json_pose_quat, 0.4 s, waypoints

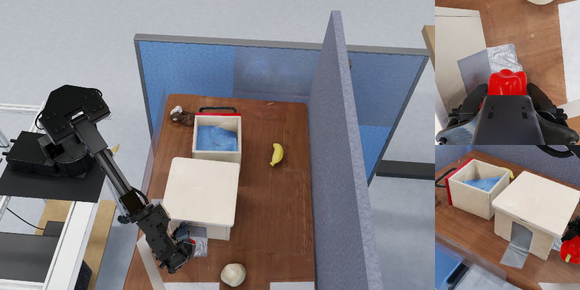R 300 -178 44, 2 38 -92, -9 -92 -38, 47. Camera 430 -474 834, -10 58 -81, 99 16 -1
{"arm": {"position": [0.300, -0.178, 0.044], "rotation": [0.195, -0.980, 0.049, 0.000], "gripper": 0.047}}

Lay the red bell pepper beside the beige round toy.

{"arm": {"position": [0.298, -0.182, 0.048], "rotation": [0.194, -0.980, 0.053, 0.001], "gripper": 0.003}}
